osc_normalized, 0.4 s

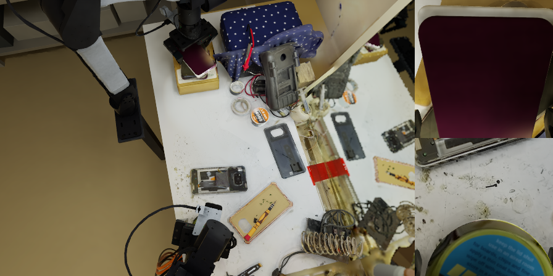R 168 -88 28, 16 39 -91, 91 -42 -2, 98. L 236 418 88, -2 -1 -100, 90 44 -3, 98. Camera 185 -47 743, 6 27 -96, 98 -21 0

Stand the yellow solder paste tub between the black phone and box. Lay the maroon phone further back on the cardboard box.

[-0.003, -0.003, -0.002, -0.007, -0.003, -0.009, -1.00, 0.012, 0.000, 0.005, 0.003, -0.012, -0.032, -1.00]
